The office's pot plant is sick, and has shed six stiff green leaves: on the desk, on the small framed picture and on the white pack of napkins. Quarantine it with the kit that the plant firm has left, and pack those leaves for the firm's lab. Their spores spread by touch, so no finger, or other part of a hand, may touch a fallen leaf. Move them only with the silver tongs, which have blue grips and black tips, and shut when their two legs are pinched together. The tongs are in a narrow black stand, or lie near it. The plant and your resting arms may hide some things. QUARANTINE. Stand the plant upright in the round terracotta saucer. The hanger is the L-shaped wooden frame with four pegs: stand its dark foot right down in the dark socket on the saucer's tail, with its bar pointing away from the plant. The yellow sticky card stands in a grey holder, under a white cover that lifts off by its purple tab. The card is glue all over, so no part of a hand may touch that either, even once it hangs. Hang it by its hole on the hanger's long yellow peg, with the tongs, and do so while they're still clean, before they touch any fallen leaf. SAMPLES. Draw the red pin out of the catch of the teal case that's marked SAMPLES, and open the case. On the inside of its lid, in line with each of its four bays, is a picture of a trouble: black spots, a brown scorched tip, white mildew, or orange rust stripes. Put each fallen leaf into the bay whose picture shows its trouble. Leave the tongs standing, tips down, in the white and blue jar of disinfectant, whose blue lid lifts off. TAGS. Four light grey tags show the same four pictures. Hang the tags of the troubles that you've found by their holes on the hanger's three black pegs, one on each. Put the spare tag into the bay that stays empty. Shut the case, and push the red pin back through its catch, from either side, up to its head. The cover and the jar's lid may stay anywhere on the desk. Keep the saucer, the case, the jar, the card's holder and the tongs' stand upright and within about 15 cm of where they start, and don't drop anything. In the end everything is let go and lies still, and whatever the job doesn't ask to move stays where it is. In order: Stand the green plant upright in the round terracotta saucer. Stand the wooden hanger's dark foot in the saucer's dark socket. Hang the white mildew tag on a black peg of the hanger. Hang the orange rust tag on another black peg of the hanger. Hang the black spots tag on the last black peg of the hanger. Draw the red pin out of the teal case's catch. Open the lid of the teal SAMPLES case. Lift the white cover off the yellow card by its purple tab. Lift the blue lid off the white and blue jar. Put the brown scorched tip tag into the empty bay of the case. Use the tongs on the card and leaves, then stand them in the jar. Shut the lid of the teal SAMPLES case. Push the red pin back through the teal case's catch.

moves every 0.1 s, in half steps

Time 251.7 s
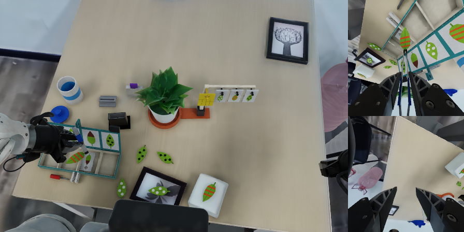C564 R602695311492594533402499478043e601599219 L430712331552580528443508582018e375646239

L466504505502488500490
L466504505502490502490
L470506503502492502490
L472506502502490500490
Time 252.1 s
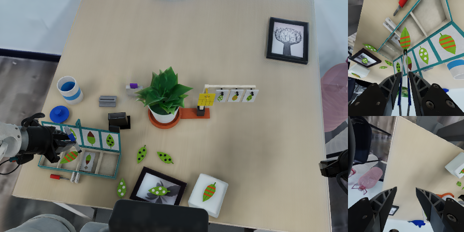C564 R602695311492594533402499478043e601599219 L425713332550580532439507579018e376647236

L468506505504488500490
L466504505504488500490e502492482
L466504503504488502490e503490486
L470506501502490502490
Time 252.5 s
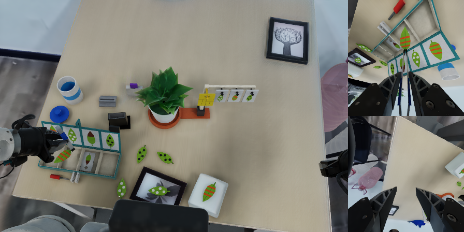C564 R602695311492594533402499478043e601599219 L419713333547579539432504573018e377646232

L474506502502490500490
L470506505504490500490
L468506505504490500490
L470506503502490500490
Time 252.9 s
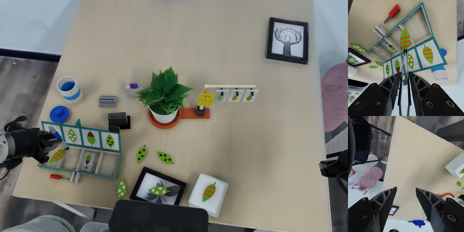C564 R602695311492594533402499478043e601599219 L413714334545578544427503569018e378647229

L474506502502490500490
L482504503502492500490
L484504503502494498490
L482504503502494498490e499492494
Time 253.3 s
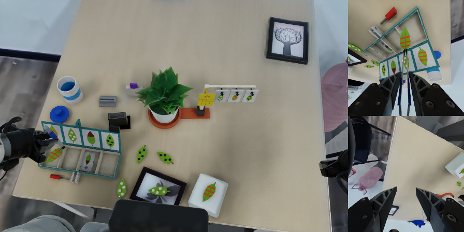C564 R602695311492594533402499478043e601599219 L410714335543577547424503565018e378647228

L480504502502492500490e499490494
L482506500502494502490
L484506499502494500490
L484506501
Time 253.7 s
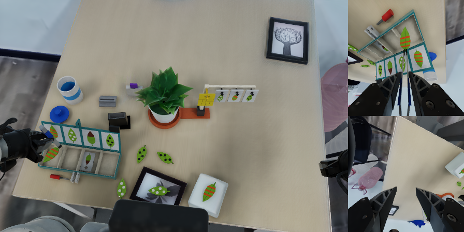C564 R602695311492594533402499478043e601599219 L407715335541576550421501562018e379646227

L486504501502496500490
L488502501502496500490
L490504501502496500490
L490504501502496500490
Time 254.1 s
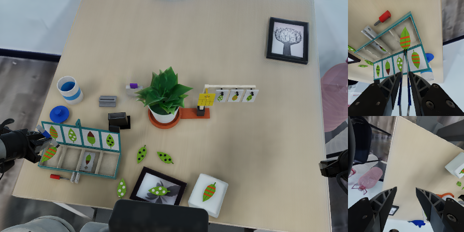C564 R602695311492594533402499478043e601599219 L405715336540576552420501560018e379647226

L490506501
L492508501500496500490
L494510501
L496512498
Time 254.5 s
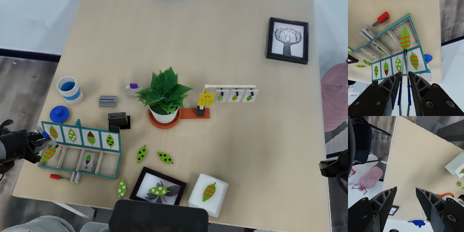C564 R602695311492594533402499478043e601599219 L404716336539575553419501559018e379647226

L494512501
L494510501500498500490
L494510501
L496506500
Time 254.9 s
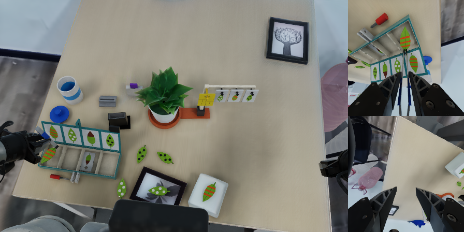C564 R602695311492594533402499478043e601599219 L403718336538575553418501558018e379647226

L498504500
hold
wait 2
L498510500
L498520498
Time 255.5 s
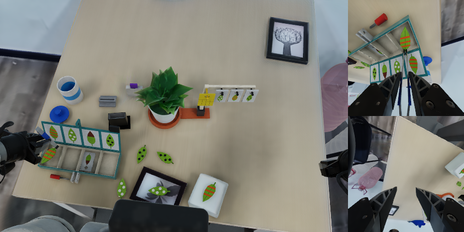C564 R602695311492594533402499478043e601599219 L403719336538575553418501558018e379647227

L498524498
L498522498
L498518500
L500516500
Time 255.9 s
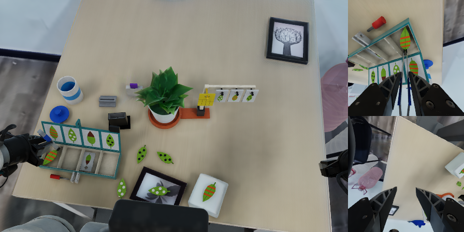C564 R602695311492594533402499478043e601599219 L403723336538575553418501558018e378648228

L500510500
L500508498
L498506500
L498504500
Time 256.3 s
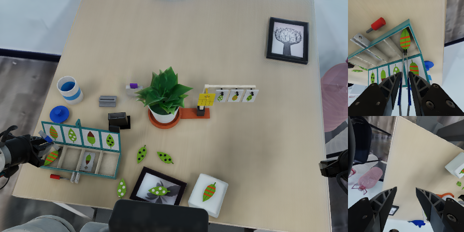C564 R602695311492594533402499478043e601599219 L403725336538575553418501558018e378648228

L498502500500500500514
hold
hold
L500500500500500500490
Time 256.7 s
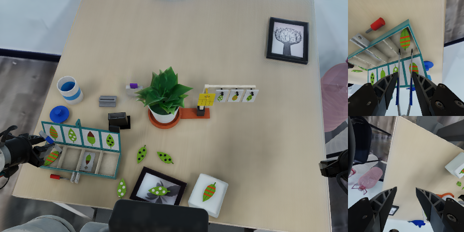C564 R602695311492594533402499478043e601599219 L403725336538575553418501558029e378648228

L500500500500500500490
L500500500500500500493
hold
hold
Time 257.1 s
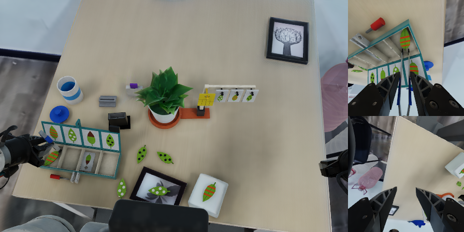C564 R602695311492594533402499478043e601599219 L403725336538575553418501558023e378648228

hold
L500488500
L500476500
L500472498e499484492
L500472498e499482492
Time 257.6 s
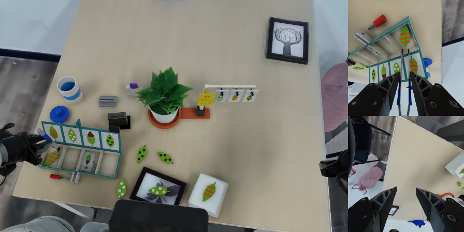C564 R602695311492594533402499478043e601599219 L403721336539575554418501558023e378647227

L500472498
L500472498
L500484498
L500494498
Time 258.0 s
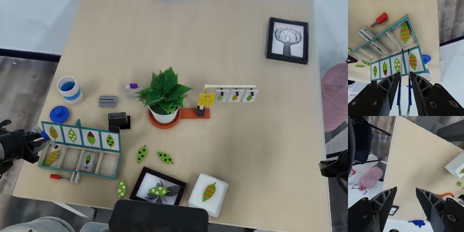C564 R602695311492594533402499478043e601599219 L402716336538575554418500558023e379645226

hold
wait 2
L511498493500506502500
L523496490498512504500
L527494490499516506500
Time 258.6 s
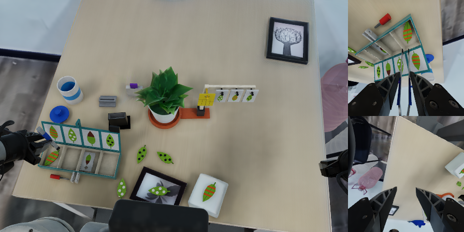C564 R602695311492594533402499478043e601599219 L405716335540576551422500562023e378645226

L527492492499516506500
L527494492499516506500
L527494490499518508500
L527494490499518508500e493480513
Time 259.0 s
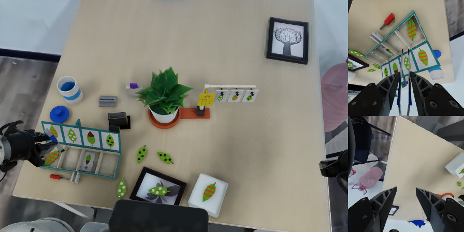C564 R602695311492594533402499478043e601599219 L411714333542579545430497571022e378643228

L527494492499516506500e493478515
L523496492498514504500
L523496492500514504500
L525494492501516506500
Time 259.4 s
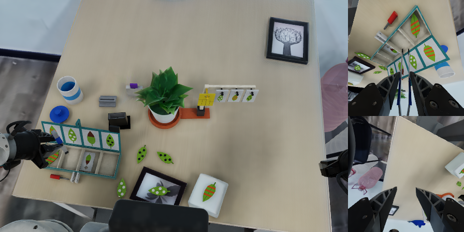C564 R602695311492594533402499478043e601599219 L416713331544580540437495578022e376640230

L529494492499518506500
L529494492499518506500
L521496492500514504500
L519496492500514504500
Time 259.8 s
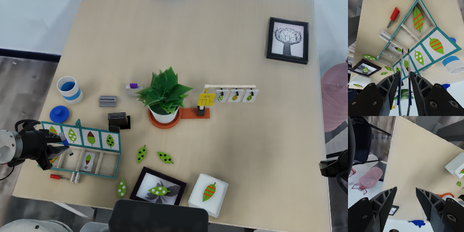C564 R602695311492594533402499478043e601599219 L420712329545582535446494584023e376639232

L525496492500518504500
L530494494500520504500
L527496492500518504500
L520496494502514504500e495486514
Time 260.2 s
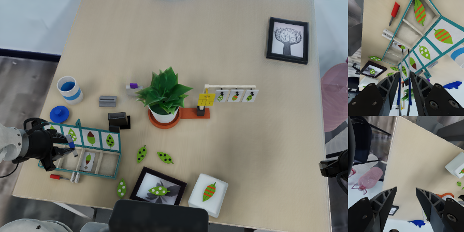C564 R602695311492594533402499478043e601599219 L426711327547583529458492590023e375638236

L522496494502514504500e495484516
L525498492500516504500
L529498492500520504500
L529496492500520504500
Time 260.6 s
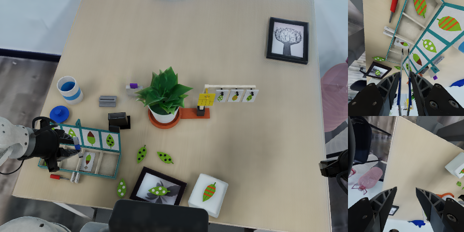C564 R602695311492594533402499478043e601599219 L431711326548585524469491595022e374636239

L520496494500514502500
L520496494502514502500
L524498494502516504500
L529496492502520504500
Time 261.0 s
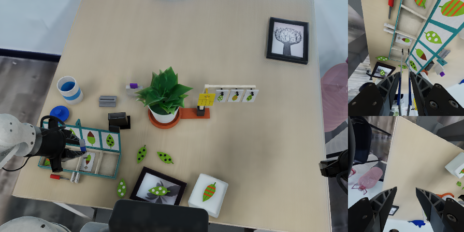C564 R602695311492594533402499478043e601599219 L435710324548585519480490597023e374636242

L529496492502520504500
L520498496502512502500
L520498496502514502500
L524498494502518504500
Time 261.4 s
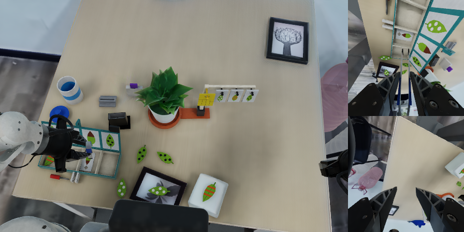C564 R602695311492594533402499478043e601599219 L440710323549586515490488599022e373636246

L529496492502520504500
L529496492502520502500
L518498495502512502500
L518498497502512502500
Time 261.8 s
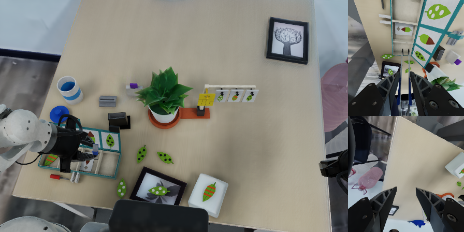C564 R602695311492594533402499478043e601599219 L445709322549587511502487599022e373636250

L524498494502518504500
L530496494504520504500
L530496494504520502500
L530496494504522502500
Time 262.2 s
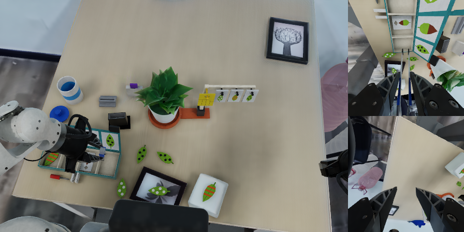C564 R602695311492594533402499478043e601599219 L450709320548587506515485598022e373636255

L530496494504520504500
L530496494504520504500
L528496494504520502500
L528496496504520502500
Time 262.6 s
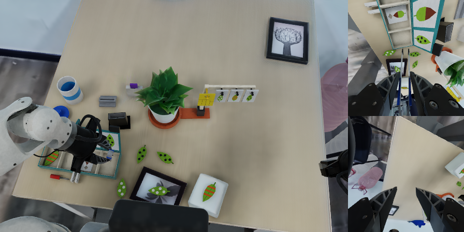C564 R602695311492594533402499478043e601599219 L456708318547588501529484594022e374636262

L530496494506520503500
L530496494506522503500
L528496494504522502500
L528496496504520502500
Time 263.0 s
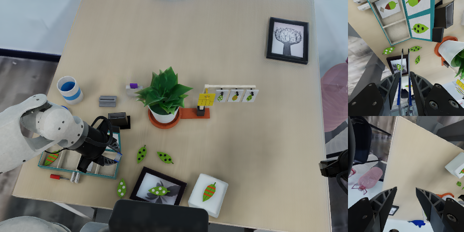C564 R602695311492594533402499478043e601599219 L462708317545589497543482588022e375636268

L526496496504520504500
L528496496506520503500
L528496496506520501500
L528496494504520502500
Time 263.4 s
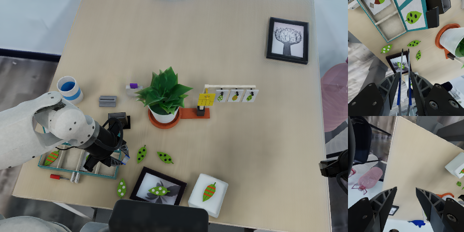C564 R602695311492594533402499478043e601599219 L467707315543590493555480581022e377636275

L528498496504520504500e513512535
L528498498506520503500e515512537
L528500494504518502500
L526498494504520504500
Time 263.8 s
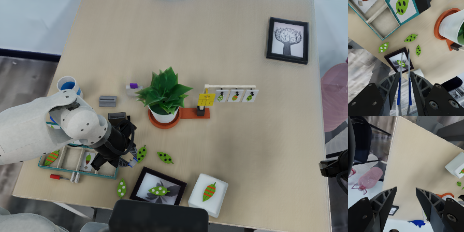C564 R602695311492594533402499478043e601599219 L472707314539591490566479572022e380637282

L528498496504520504500
L530498497506520503500
L526498496506518503500
L526496496504520502500
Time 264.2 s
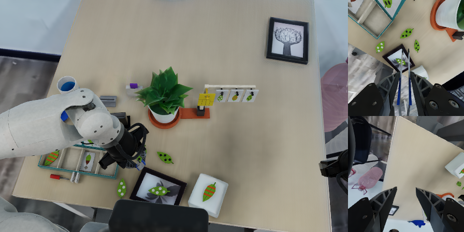C564 R602695311492594533402499478043e601599219 L478707312536593487576479561022e384637290

L528498496504522502500
L528498498506520503500
L526498498504518504500e527480538
L526498498504518504500e531474538
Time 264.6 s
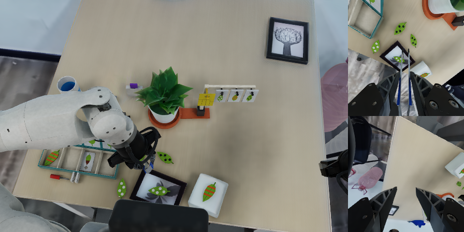C564 R602695311492594533402499478043e601599219 L483706311532594485585479549022e390636297

L524498498504520506500
L528498496504520504500
L526498496504518504500
L524498496504518504500e537474531
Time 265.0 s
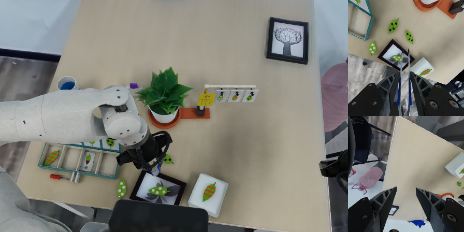C564 R602695311492594533402499478043e601599219 L488706309527595483590481538022e395633304

L526498498504520504500e541466533
L526500498504520506500
L526500498504518504500
L526500496502520504500
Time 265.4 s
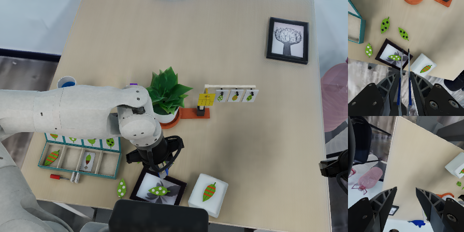C564 R602695311492594533402499478043e601599219 L494706308522596482596483523022e405628311

L526498496502520504500e548466526
L528496496504520504500e552460526
L522498500504518506500
L526500496502518506500
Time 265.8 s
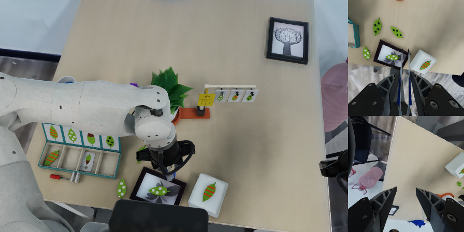C564 R602695311492594533402499478043e601599219 L499706306516597481599486509022e414623315

L528500496502520506500
L530498494502520504500e555470515
L526498496502518504500e553466512
L522498500502518506500
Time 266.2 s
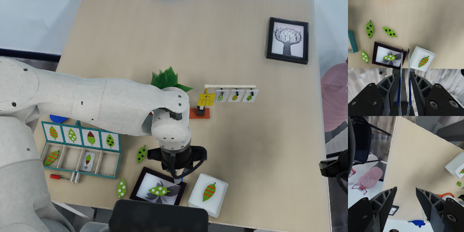C564 R602695311492594533402499478043e601599219 L505706305510597480599489495022e425619319

L526498498501520506500
L530498495500520504500
L528500494500518504500e554476503
L527500492500518504500e556472501
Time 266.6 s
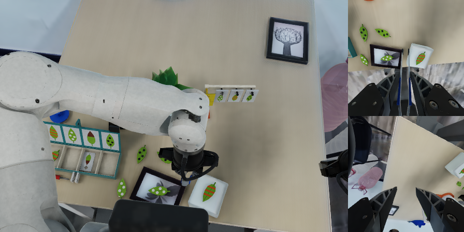C564 R602695311492594533402499478043e601599219 L510706303504598478598492481022e435617320

L526498498502518506500
L528500496501520506500
L528498496499518506500
L528500494498518504500e554484493
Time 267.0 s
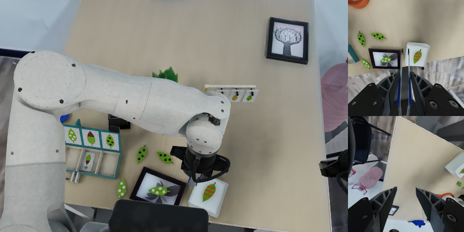C564 R602695311492594533402499478043e601599219 L515705301496597478595496468022e446615320

L528500494498518504500e553480492
L522498498501516506500
L522498498500514504500
L522500496498512502500
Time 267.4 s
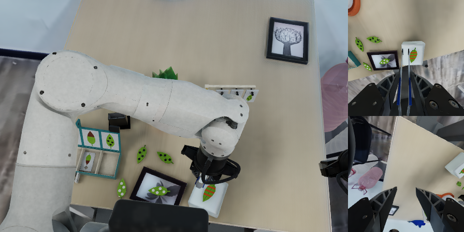C564 R602695311492594533402499478043e601599219 L519705300491597478591499458022e454613319

L520500494498510502500
L516500497498510502500e535484487
L516500497498510502500e535480485
L512500503502508504500
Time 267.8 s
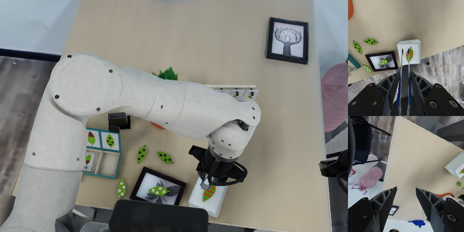C564 R602695311492594533402499478043e601599219 L523705299487596477587500451022e461611317

L512500499500508502500
L510500499498508502500
L510500499498506502500
L512500497500506502500e521488488
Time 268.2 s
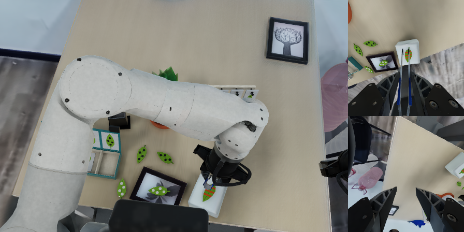C564 R602695311492594533402499478043e601599219 L525705298485596477584501446022e465611316

L510500497500506502500e523486488
L504500504
L504502504
L504506500500502500500
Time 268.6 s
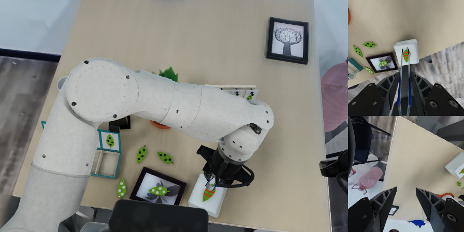C564 R602695311492594533402499478043e601599219 L526705298483596477583501444022e467610315

L504508500
L504510500498502500500
L504510502500504500500
L504510502
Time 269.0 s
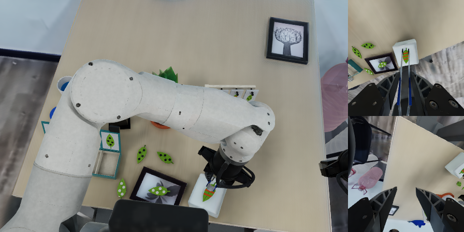C564 R602695311492594533402499478043e601599219 L527707298483596477582501443022e468611315

L502508500
L500506500
hold
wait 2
L500510500
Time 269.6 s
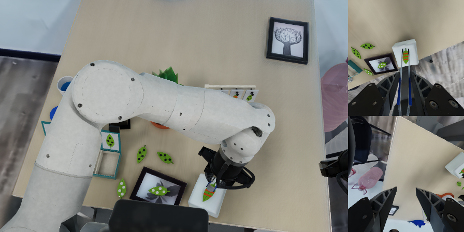C564 R602695311492594533402499478043e601599219 L527708298483596478582501442022e469612315

L500516500
L500518498500498500500
L500516500
L500514500
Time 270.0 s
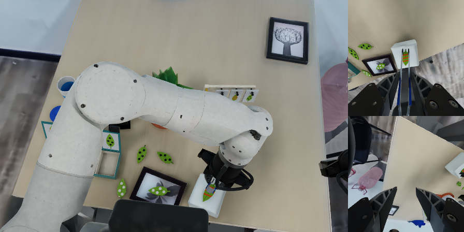C564 R602695311492594533402499478043e601599219 L527711298483596477582501443022e469614315

L500508500
L502506502
L502506502
L500504502
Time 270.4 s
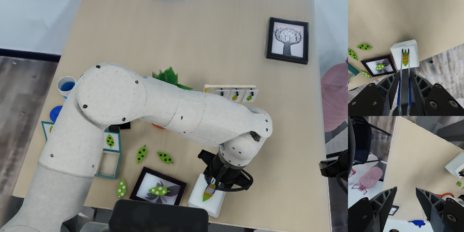C564 R602695311492594533402499478043e601599219 L527713298483596477582501443022e470615315

L500502502
L500502502500500500486
L500502502500500500486
L500502502500500500491
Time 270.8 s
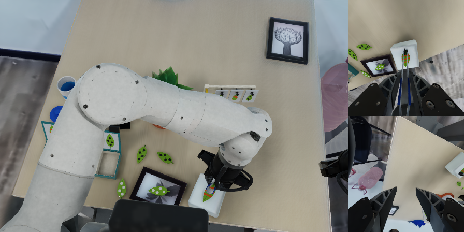C564 R602695311492594533402499478043e601599219 L527713298483596477582501443018e470615315

L500500500500500500492
L500500500500500500492
L500500500500500500492
L500490500
L500480500
